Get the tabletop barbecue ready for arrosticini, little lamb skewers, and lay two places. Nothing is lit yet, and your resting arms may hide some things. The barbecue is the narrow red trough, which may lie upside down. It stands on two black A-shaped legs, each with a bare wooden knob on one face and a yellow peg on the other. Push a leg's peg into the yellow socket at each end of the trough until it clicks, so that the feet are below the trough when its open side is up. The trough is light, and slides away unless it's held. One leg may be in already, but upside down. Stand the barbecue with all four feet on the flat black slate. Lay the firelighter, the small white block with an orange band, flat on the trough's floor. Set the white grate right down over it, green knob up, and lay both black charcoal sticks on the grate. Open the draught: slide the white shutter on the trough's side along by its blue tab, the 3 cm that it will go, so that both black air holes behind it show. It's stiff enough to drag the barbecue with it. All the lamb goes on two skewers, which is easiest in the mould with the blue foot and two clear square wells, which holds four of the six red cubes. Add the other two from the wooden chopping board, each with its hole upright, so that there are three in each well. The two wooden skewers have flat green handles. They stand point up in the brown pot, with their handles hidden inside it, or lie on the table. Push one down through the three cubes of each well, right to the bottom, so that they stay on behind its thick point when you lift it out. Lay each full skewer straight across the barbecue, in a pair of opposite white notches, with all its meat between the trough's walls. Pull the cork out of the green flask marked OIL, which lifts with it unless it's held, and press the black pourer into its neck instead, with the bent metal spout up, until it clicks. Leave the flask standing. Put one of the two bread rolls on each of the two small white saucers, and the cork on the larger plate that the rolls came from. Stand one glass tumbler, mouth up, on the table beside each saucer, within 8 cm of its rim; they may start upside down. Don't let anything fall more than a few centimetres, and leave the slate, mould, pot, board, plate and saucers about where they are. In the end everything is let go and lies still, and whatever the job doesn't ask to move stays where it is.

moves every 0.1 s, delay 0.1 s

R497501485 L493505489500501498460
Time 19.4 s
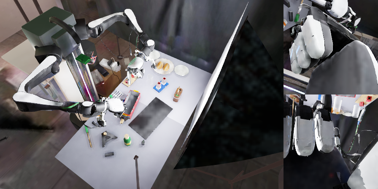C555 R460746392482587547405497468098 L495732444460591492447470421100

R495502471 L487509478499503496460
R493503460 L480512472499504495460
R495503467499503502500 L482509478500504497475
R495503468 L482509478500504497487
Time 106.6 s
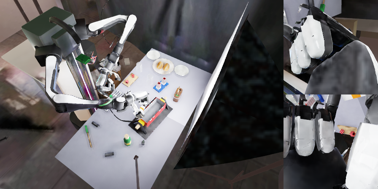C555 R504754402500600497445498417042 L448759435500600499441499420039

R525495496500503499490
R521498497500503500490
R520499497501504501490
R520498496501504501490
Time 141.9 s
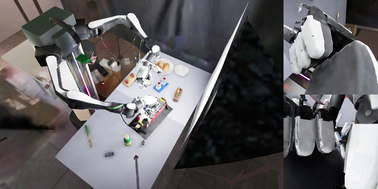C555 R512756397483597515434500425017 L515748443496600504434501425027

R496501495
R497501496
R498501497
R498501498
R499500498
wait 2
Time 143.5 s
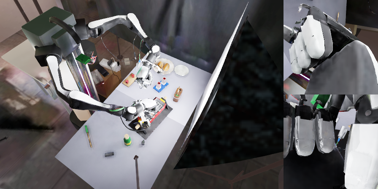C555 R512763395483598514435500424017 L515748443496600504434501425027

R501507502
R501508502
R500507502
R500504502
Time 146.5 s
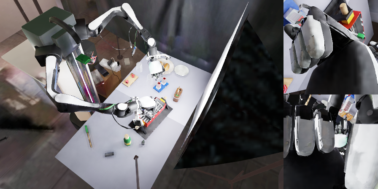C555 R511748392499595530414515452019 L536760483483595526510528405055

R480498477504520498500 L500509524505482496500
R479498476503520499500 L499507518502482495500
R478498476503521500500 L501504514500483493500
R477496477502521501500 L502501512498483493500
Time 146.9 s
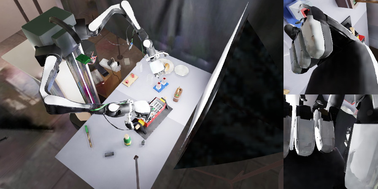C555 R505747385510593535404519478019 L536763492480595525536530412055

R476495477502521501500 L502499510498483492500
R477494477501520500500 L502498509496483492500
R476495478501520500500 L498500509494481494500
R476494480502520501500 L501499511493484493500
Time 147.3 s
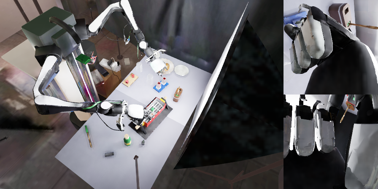C555 R498745378519592534402519502019 L538763495485597517556523420055

R476494481502521501500 L502498513492485492500
R476493481502521501500 L505497518493487489500
R476492481501520501500 L505497520491487489500
R475492482502520502500 L504499521491489490500
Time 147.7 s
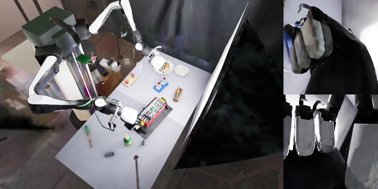C555 R488744370527591530407516533019 L538763501493600499577505436055

R475492482502520502500 L503500521491490491500
R475492480502520502500 L503499524490490491500
R475492479502520503500 L504498525489489490500
R475495477502520504500 L504497527489490490500
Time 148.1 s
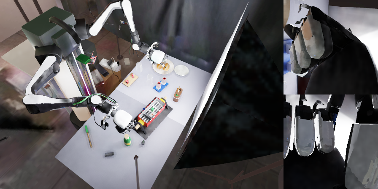C555 R479741363531592525419512557019 L540762510507598483586485450055

R475497475502521504500 L504497527488490490500
R475505475502521504500 L504497529489490490500
R475511475502520504500 L503498529489490490500
R478521479502518504500 L502499519494494494500
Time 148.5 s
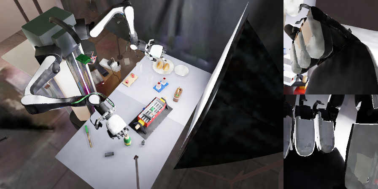C555 R470741355533592520436506577019 L541761519522592467589467467055

R480529481501517504500 L500501507
R484527485500513504500
R490529492500510504500
R493534495500511502500
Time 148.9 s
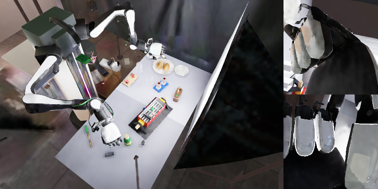C555 R463750349533593516454502589019 L541761524527590466589463472055

R494536497500510503500
R495526499499506503500
R499521502499505502500
R500520503499505501500
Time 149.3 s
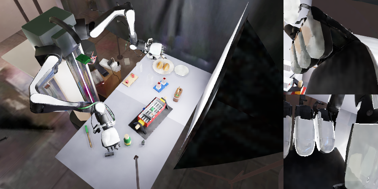C555 R461762348534593512467500594019 L541761523527590466589463472055

R501519504500504501500
R501516504500503502500
R501513503500503501500
R501511502
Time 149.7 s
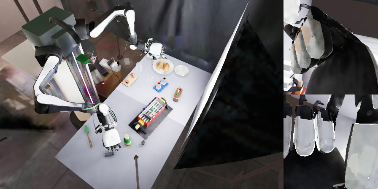C555 R462768349534594509472500596019 L541761523527590466589463472055

R500509502500502501500
R500508501500503501500
R500508501
R500509501500502500500
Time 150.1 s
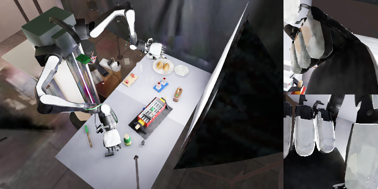C555 R462771349533594509475500597019 L541761523527590466589463472055

R500506501
R500502500
hold
hold
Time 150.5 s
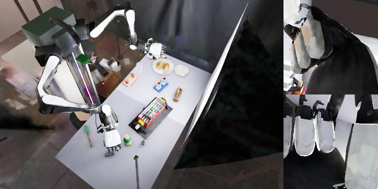C555 R462773350533594508476500597019 L541761523527590466589463472055

hold
R492503486499501500523
R485505474499501500523
R486504478500500500518
R484501475499501500512
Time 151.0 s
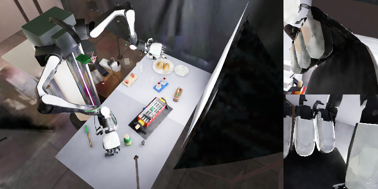C555 R460775347533594509476499597032 L541761523527590466589463472055

R485502475499501500508
R486504477499501501506
R489507483499501500506
R494510490500500500505
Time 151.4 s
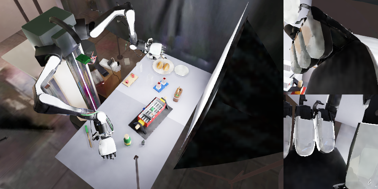C555 R455777339534594508477500597037 L541761523527590466589463472056

R495512495500499501505
R497508496500500500505
R499508499500499501505
R501508500500499500505
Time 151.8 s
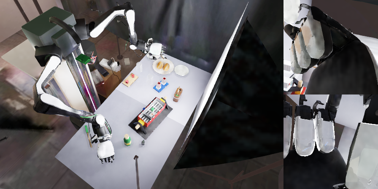C555 R453780336534594508478500597037 L541761523527590466589463472056

R501508500500500500505
R500506501500500501505
R500506501500500500505
R500507501500500500505
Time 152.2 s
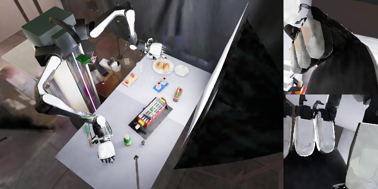C555 R453782336534594508477500597038 L541761523527590466589463472056

R499505500500499501505
R499504500
R499504500
R499504501
R499504501
R499505501
R499504501
R499504501
R499504501
R499505501
R499505501
R499504501
R499504501
R499504501500500500460
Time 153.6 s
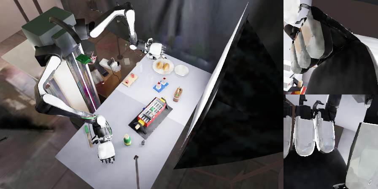C555 R453782335534594507478501597039 L541761523527590466589463472056

R499504501500500500460
R498504500500499501474
R498502499500500501487
R499502500500500501487
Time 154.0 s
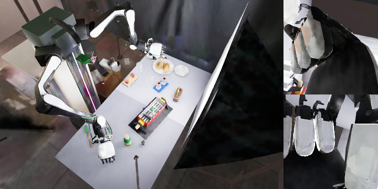C555 R454783336534594508477501597017 L541761523527590466589463472056

R499501499500500500487
R499502499
R498502499
R498502500
R498502500
R498502499
R498502499
R498502499
R498502500
R498502500
R498502499
R498502499
R498502500
R498502500
R498487499
R497471499
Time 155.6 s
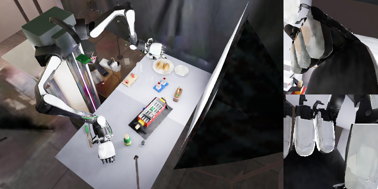C555 R453783336533594508477500597017 L541761523527590466589463472056

R512460496502495498490
R528454490503489495490
R542458491504488493490
R548462493503488492490
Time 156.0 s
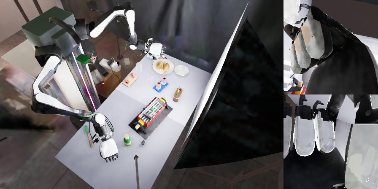C555 R459771336531594515465497594017 L541761523527590466589463472056

R546469497502490493490
R541475501502492494490
R539479504502492494490
R525486503501495495490
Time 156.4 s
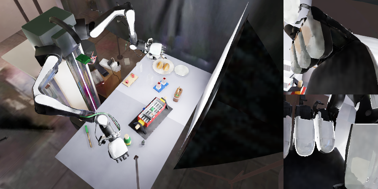C555 R474760334534592521452498588017 L541761523527590466589463472056

R524487506501495496490
R528485508500492496490
R535481510500491494490
R534485520499489494490
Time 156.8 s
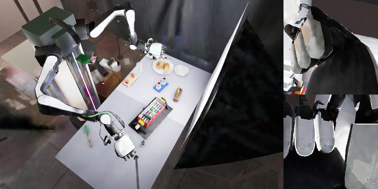C555 R484755336536590525444500583017 L541761523527590466589463472056

R531489526499488494490
R529492530499488495490
R519494521500492497490
R516497525500491497490
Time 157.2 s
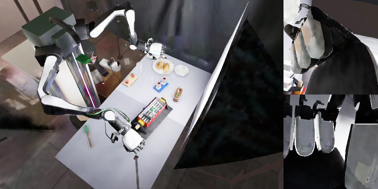C555 R495752344538588528433505574017 L541761523527590466589463472056

R516499530499488496490
R515500531498487496490
R515501534499486497490
R515501536499485497490
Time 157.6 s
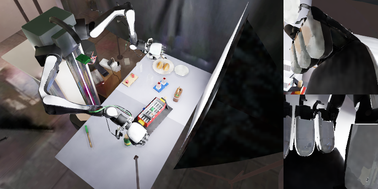C555 R501751352539587532425510565017 L541761523527590466589463472056

R513500531499488497490
R513501531499486497490
R516500533499483497490
R510500523500488498490
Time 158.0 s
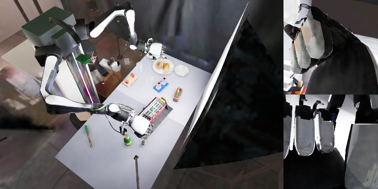C555 R506751364536586537415514551017 L541761523527590466589463472056

R512498525501488498490
R515496527499485498490
R512496520499489499490
R514496525501488500490
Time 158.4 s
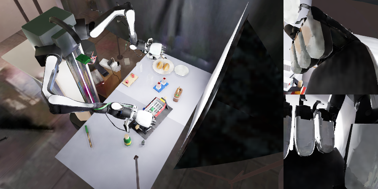C555 R511752375529586543406516531017 L541761523527590466589463472056

R518494530501484499490
R514494522501488499490
R514494524500487499490
R516494528500484500490
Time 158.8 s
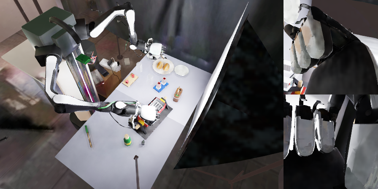C555 R516751384522585547402516515017 L541761523527590466589463472056

R519493532500482500490
R519493537499480501490
R518494539498480502490
R517494538498481503490
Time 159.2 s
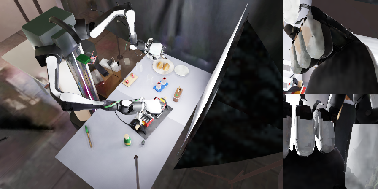C555 R522750395507587549402514489017 L541761523527590466589463472056

R514496537496482504490
R511498533495484505490
R508498524497489503490
R506501519496489504490
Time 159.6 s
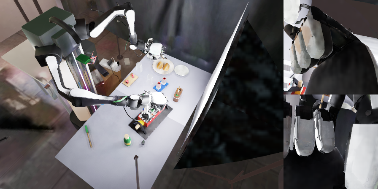C555 R526750407491589544406507467017 L541761523527590466589463472056

R503505514495489505490
R503505511495491504490
R502504509498495502490
R502504506
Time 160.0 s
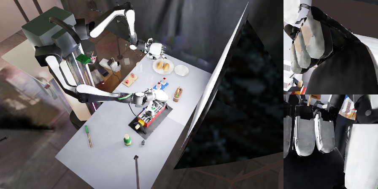C555 R526753411480591537410499456016 L541761523527590466589463472056

R501505502500499500490
R500505499
R499507499499499501490
R500507500
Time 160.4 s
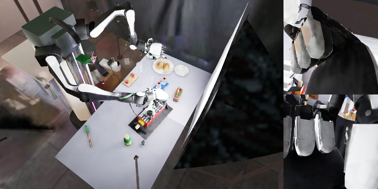C555 R527755412479591536412498453016 L541761523527590466589463472056

R501503501
hold
R500498500
R500498499
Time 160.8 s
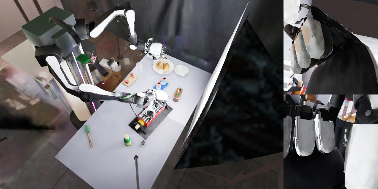C555 R527756413478591535412497453016 L541761523527590466589463472056

R501497499
R501498499
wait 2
R500507500
R500514499
R500515498500501500490
R499514499
R499512499
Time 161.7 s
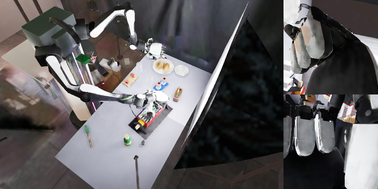C555 R527759413479591536412499453016 L541761523527590466589463472056

R499512499
R499512498
R499510497
R500508498
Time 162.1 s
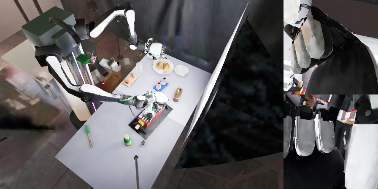C555 R527763413479591537412499453016 L541761523527590466589463472056

R500508498
R500508497
R500506497
R500503497
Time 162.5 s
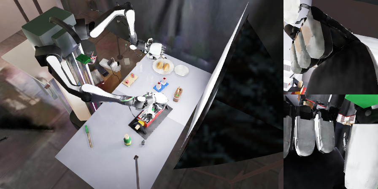C555 R527765413479591537412499453016 L541761523527590466589463472056

R500502498
R500502498
R500502498
R499502498
R499501498
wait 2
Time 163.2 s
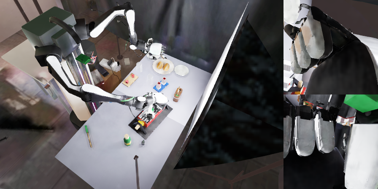C555 R527766413479591536412498453016 L541761523527590466589463472056

hold
R500500499499500500514 L498504503
R500500499499500500513 L497508505
R500500500500500500510 L495512506
R500500500500501500506 L495513506
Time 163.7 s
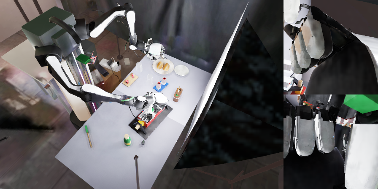C555 R527766413479591536412498453018 L541763524527590465588462472056

R500485499500500500506 L496509504
R500470497500500499505 L499504502
R501473498501500499505
R501470500501500498505
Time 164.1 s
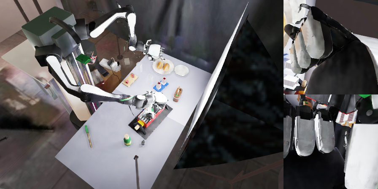C555 R526761412478591535412497453019 L539766525526590465589463472056

R497468503500500499505
R483475503501499499505
R471484502501499499505
R463490499501499499505
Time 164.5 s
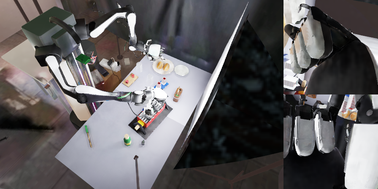C555 R523752413479591536411498454019 L539766525526590465588463472056

R460496496500499499505
R459498496
R458500495
R472500496
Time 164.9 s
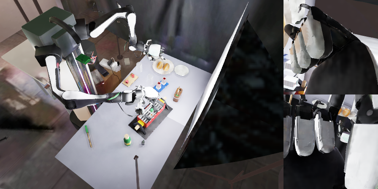C555 R509750413480591536412499453019 L539766525526590465588463472056

R472499497
R467498498
R460498500
R473499498
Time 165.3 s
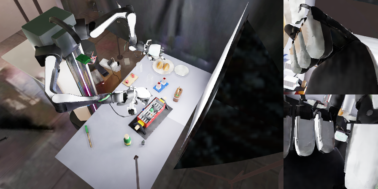C555 R497750412480591536412499453019 L539766525526590465588463472056

R473499497
R468498498
R463498500
R473499500
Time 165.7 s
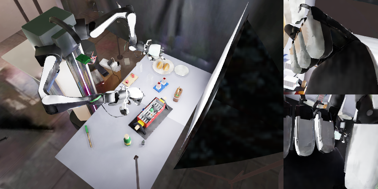C555 R488749412480591536412500453019 L539766525526590465588463472056

R478498499
R480498500
R480499500
R484499500500501501500
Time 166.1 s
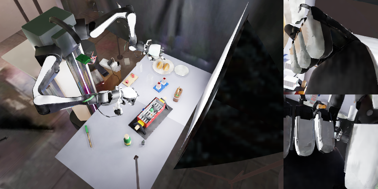C555 R479749412480591536412499452019 L539766525526590465588463472056

R487499501
R490498501
R491499502
R491499501
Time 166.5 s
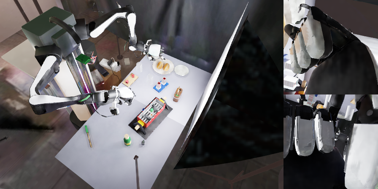C555 R473749411480591536412498453019 L539766525526590465588463472056

R491499501
R492499501
R495500502
R497500502
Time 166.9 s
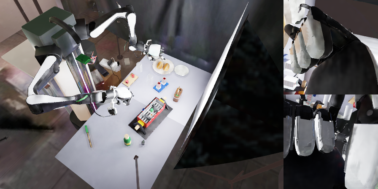C555 R470748411479591535412498453019 L539766525526590465588463472056

R499500502
hold
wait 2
L502508497
L504515493500502500500
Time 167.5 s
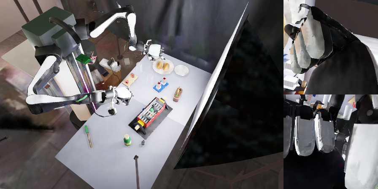C555 R470749411480591536412498453019 L540766525527590465588463472056

L502513494
L500514494
L502514495
L503513494499501501500
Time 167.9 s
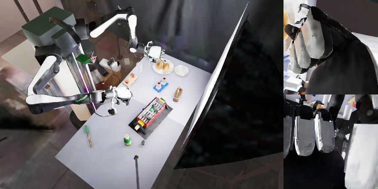C555 R470749412479591536412498453019 L541769524527590465588462470056

L501510496
L501508497
L501507497
L501508496
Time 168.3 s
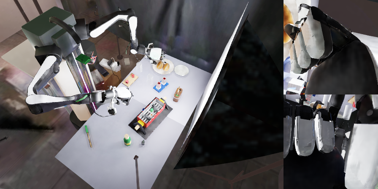C555 R470749412479591536412498453019 L542773522526590464588463470056

L501509496
L501509496500501500500
L501507497
L500505498
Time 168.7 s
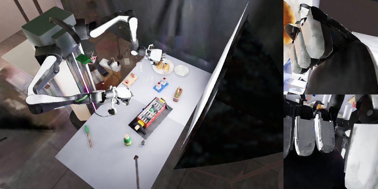C555 R470749412479591536412498453019 L543775521526590464587462470056

L498504498
L497503499
L497503499
L498503499
L499502499
L499502499
